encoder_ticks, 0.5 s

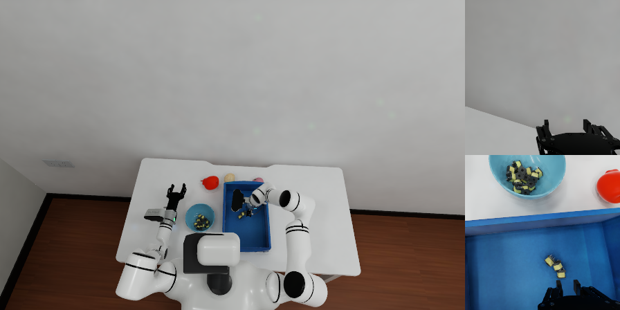R joints 87 94 -15 58 -52 26 -44, 402 -81 96, 15 13 -98, 99 -3 15, 24. L joints -14 -120 118 19 -33 60 -27, 473 277 153, 100 -7 -6, -4 -93 36, 62. Camera -112 -36 1417, 53 4 -84, 8 -100 1
3043,3121,1872,2704,1460,2348,1545,24,1889,686,3389,2259,1676,2735,1740,62

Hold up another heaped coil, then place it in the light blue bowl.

3022,3150,1876,2658,1448,2363,1496,23,1889,686,3389,2259,1676,2735,1740,62
